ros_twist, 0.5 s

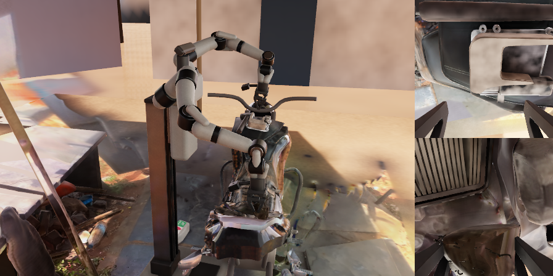R 476 -399 928, 5 -7 -100, -5 100 -8, 52. L 355 292 1157, -13 14 -98, -5 99 15, 71. Base. Camera 662 -1639 1674, -28 90 -34, 95 30 0

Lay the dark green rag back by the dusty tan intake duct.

right_twist: {linear: {x: -0.006, y: 0.005, z: -0.044}, angular: {x: 0.00, y: 0.02, z: 0.01}}
right_gripper: {position: 0.070}
left_twist: {linear: {x: 0.000, y: 0.000, z: 0.000}, angular: {x: 0.00, y: 0.00, z: 0.00}}
left_gripper: {position: 0.072}
cmd_vel: {linear: {x: 0.000, y: 0.000}, angular: {z: 0.000}}
